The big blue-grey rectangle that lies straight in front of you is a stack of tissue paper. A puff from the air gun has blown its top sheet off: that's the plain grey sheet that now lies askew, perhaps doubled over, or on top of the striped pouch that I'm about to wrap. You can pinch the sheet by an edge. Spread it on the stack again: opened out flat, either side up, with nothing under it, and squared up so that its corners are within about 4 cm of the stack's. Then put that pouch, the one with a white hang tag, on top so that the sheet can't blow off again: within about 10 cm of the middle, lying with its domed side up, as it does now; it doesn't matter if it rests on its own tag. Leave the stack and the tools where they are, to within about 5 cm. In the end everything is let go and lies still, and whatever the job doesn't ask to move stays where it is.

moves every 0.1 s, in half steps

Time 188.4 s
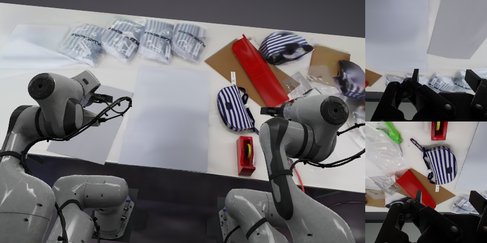C562 R598683361504587548401499510089e569642213 L420688376504588547400501507088e423641225

R503518516496498501460 L499524504496502501460
R506536530492494503460 L498546511492502501460
R512568559487490506460 L494586521484504503460
R516592585484484510460 L492616532480506505463
R522614609480480511464 L490646539474508505472
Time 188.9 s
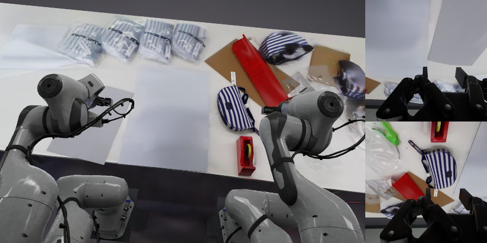C562 R598690365501589545400498507059e572636219 L421697377504591542400501508058e423637230

R523626623477478512473 L488664546470510506481
R526630633475478513482 L487672549468512507490
R531632640472478512491 L488674553468512507500
R534634643472478512500 L489676554468514507500
R536634644474478509500 L490674556467514507500
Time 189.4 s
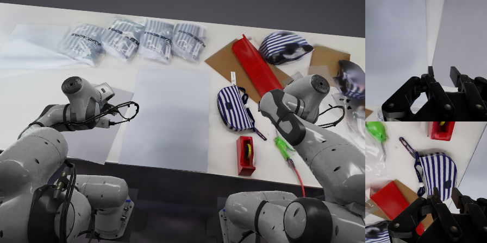C562 R601717386486595528401487494032e583618258 L419731383504597523401501513039e422620260

R539634645475478508500 L488666559469512508500
R540634647475478507500 L489658561469512508500
R539636645475476507500 L490642558473510507500
R536636642473476507500 L492626556477510506500
R532632637474476509500 L495600548482508502500
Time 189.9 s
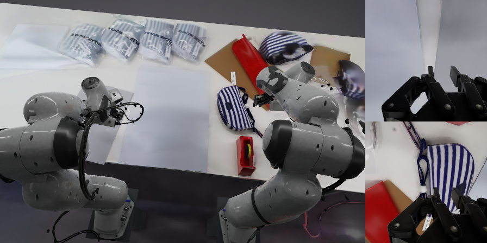C562 R606739405478597513403480485032e581619299 L417756388500600507402499518039e423615295

R532626631474476511500 L497580541485506501500
R529610617479478512500 L499552534492504501500
R527596605481482513500 L499532528494504500500
R522574588485486511500 L503514522
R514554573489488510500 L504504518
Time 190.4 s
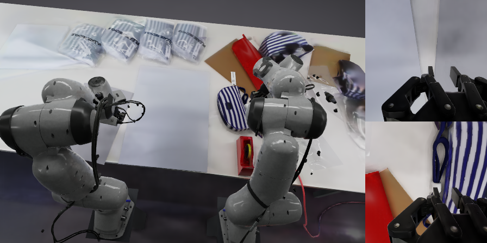C562 R610762424474596495406474477032e581640332 L416768392499600499402499521039e425619312

R509532556492490509500 L506498513
R504516543496492508500 L506496511
R501502529499496509500 L507494508
R500494519501498508500 L507494508
R498490511501498508500 L506496506
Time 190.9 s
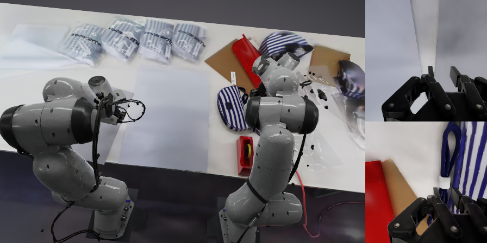C562 R612766429473596492407472475032e583648339 L416767393499600500402499521039e425619312

R496488508501498508500 L503498503
R496488506500498506500
R496490506500498506500
R498492505
R499496504
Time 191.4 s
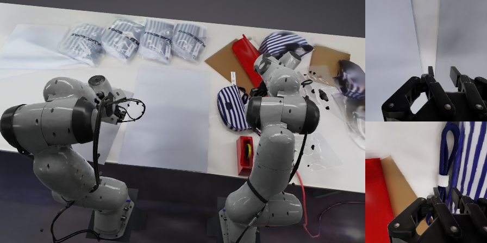C562 R611765430471595492408470475032e584648339 L417767394500600500402500521039e426619313

hold
hold
hold
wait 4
L499514496
L497528491
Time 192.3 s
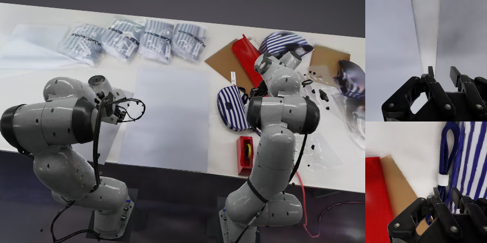C562 R611765431470595492408469474032e584649339 L417768393500600499402500521039e426620313

L495544487
L495552487
L494552489
L495542491
L498534494
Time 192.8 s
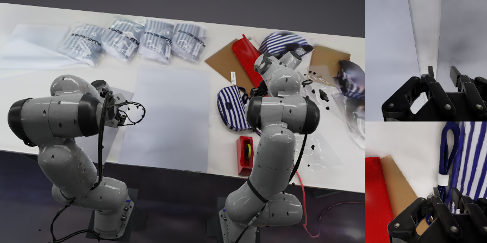C562 R611765431470595492408469474032e584649339 L416775391500600497402501521039e426622319

L499528498506500500500
L502520499506500500500
L502518499506500500500
L502520499
L500518500
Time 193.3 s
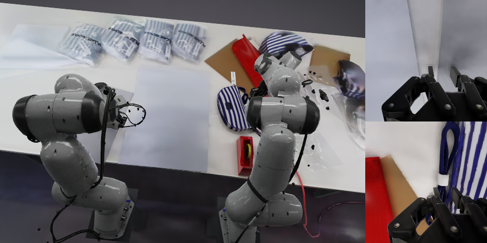C562 R611765431470595492408469474032e584649339 L416779391500600497402501521039e427623322

L499520498
L497520499
L498516501
L498510501
L498508501
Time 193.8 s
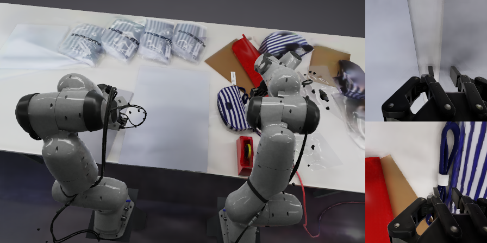C562 R611765431470595492408469474032e584649339 L416781391500600498402501521039e427624324

L496506501
L496506501
L496506501
L497506499
L497504497
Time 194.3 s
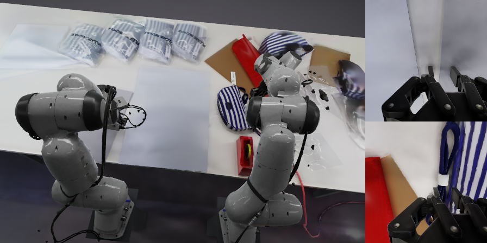C562 R611765431470595492408469474032e584648339 L416781391500600499402500521039e427625324

L499504496
L499502496
L499502496
L499502496
L499502496
L499502496
L499502496
L499494496
L499486496
L499486496500500500460
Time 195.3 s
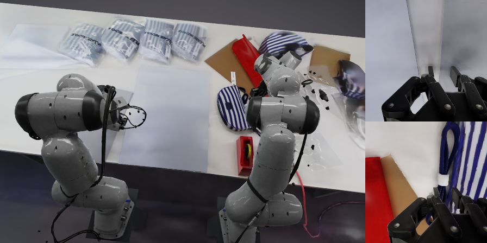C562 R611765431470595492408469474032e584648339 L416781392500600500402500521038e427624324

L499486496500500500460
L498488494500500500463
L502490493498500501472
L504490492498500501481
L504492492498500501490
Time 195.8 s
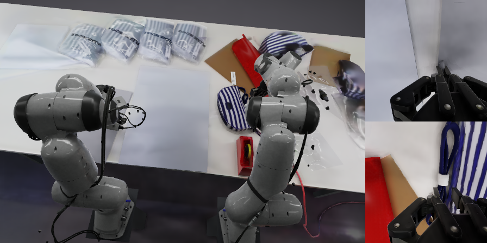C562 R611765431470595492408469474032e584648339 L415780392500600501402500521009e426624324

L504492492498500501491
L502492493498500501491
L501492496
L499494498
L500496500
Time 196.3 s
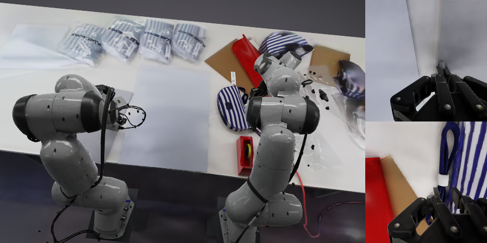C562 R611765430470595492408469475032e584648339 L416779391500600500402500521009e427624322

hold
hold
hold
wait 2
L500492500
L500482500
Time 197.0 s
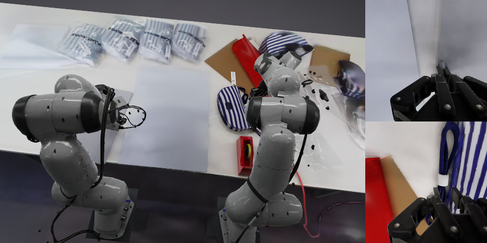C562 R611765430470595492408469475032e584648339 L416779391500600500402500521009e426623321

L496462501
L495446504
L487426505
L479414507
L477414508
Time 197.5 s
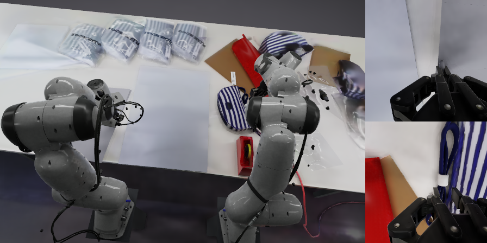C562 R611765430470595492408469475032e584648339 L413769391500600499402500521009e425620314

L475418508
L480434509
L482446508
L484464510
L486476509
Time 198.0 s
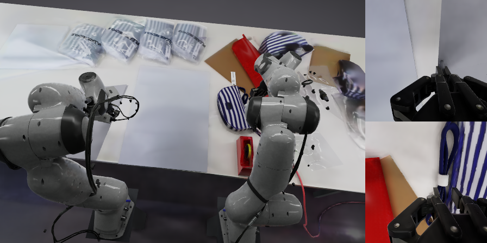C562 R611765430470595492408469475032e584648339 L411759391500600500402500521009e423617304

L489486510
L491492510
L491494511
L491496511
L491496511
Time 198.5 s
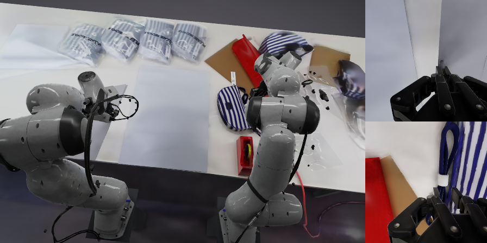C562 R611765430470595492408469475032e584648339 L411758391500600500402500521009e423617303

L491496511
L492496509
L496498508
L499500504
L501502504
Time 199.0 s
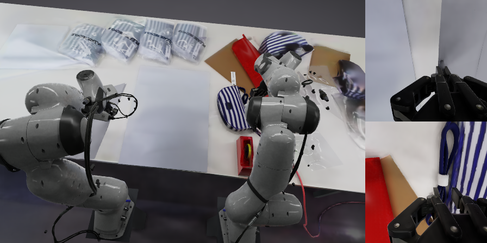C562 R611765430470595492408469475032e584648339 L409757392500600500402500520009e423617303

L503504501
L501504502
L500504500
L498504501
hold
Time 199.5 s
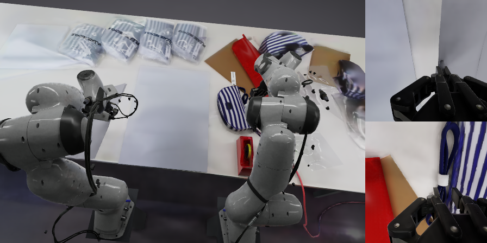C562 R611765430470595492408469475032e584648339 L410757392500600500402500520009e423617303

hold
hold
hold
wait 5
L508522499
L516544497
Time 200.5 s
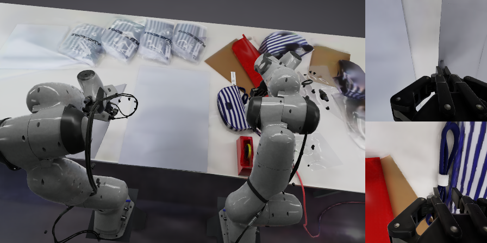C562 R611765430470595492408469475032e584648339 L410758392500600499402500521009e423617305

L524570496
L530592496
L530584494
L526578495
L520570497
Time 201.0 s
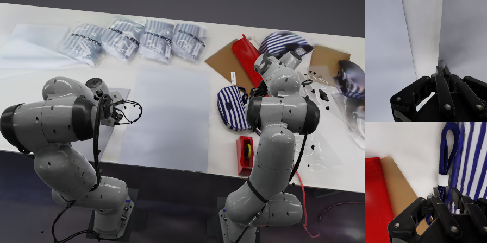C562 R611765430470595492408469475032e584648339 L413771391499600498402500521009e425620315

L516560499
L515554499
L511536501
L509520501
L506508504504498499531
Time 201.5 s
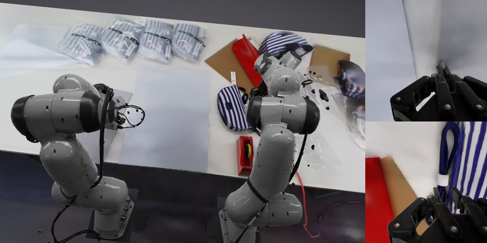C562 R611765430470595492408469475032e584648339 L414779390499600498402500522009e426623322

L506500506504498499531
L506498506504498499530
L506498504504498499522
L505478502504498499513
L504456501502500499505
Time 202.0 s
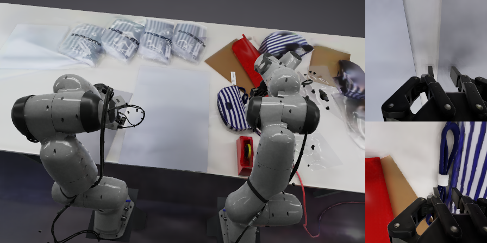C562 R611765430470595492408469475032e584648339 L414779392500600499402500521040e426623322

L504458499
L502462495
L500480487
L499496484
L498508482
